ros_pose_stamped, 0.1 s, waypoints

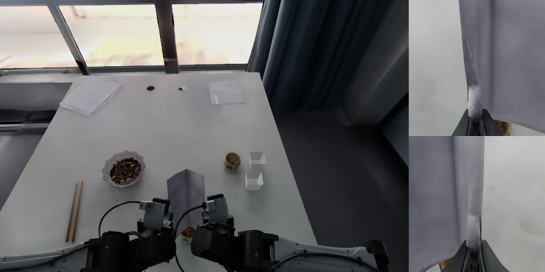R 154 -75 192, 74 33 -59, 28 -94 -18, 8. L 154 37 191, 75 -32 -58, -27 -95 17, 8. Camera -71 -62 857, 63 -2 -78, -4 -100 0
right_pose: {position: {x: 0.1540, y: -0.0751, z: 0.1921}, orientation: {x: -0.886, y: -0.088, z: -0.433, w: 0.143}}
right_gripper: {position: 0.0082}
left_pose: {position: {x: 0.1537, y: 0.0368, z: 0.1911}, orientation: {x: 0.886, y: -0.087, z: 0.435, w: 0.138}}
left_gripper: {position: 0.0081}

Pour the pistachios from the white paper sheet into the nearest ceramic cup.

right_pose: {position: {x: 0.1545, y: -0.0788, z: 0.1931}, orientation: {x: -0.874, y: -0.077, z: -0.462, w: 0.127}}
right_gripper: {position: 0.0000}
left_pose: {position: {x: 0.1536, y: 0.0406, z: 0.1934}, orientation: {x: 0.876, y: -0.073, z: 0.458, w: 0.132}}
left_gripper: {position: 0.0000}
